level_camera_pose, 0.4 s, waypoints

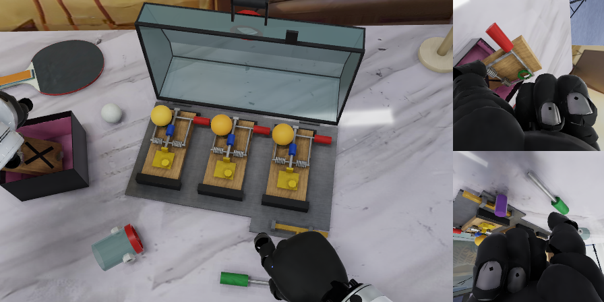R 51 629 143, -37 92 9, 6 13 -99, 35, tips -59 -108 191, -48 -153 203, -50 -116 104, -25 -109 113, -14 -107 107. L -401 568 340, -41 91 -9, -26 -2 97, 71, tips -44 94 214, -29 179 219, -23 116 122, -2 109 119, 11 106 111. Camera 698, -3 88 48, 100 4 0
R513657286463592509506513401035t500500500i500500500m500500500r500500500l500500500 L400642335459591491474498597071t500500500i500500500m500500500r500500500l500500500

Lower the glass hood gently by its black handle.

R524656286476596515512518402042t499501500i499499501 L406629338464593494479498598069
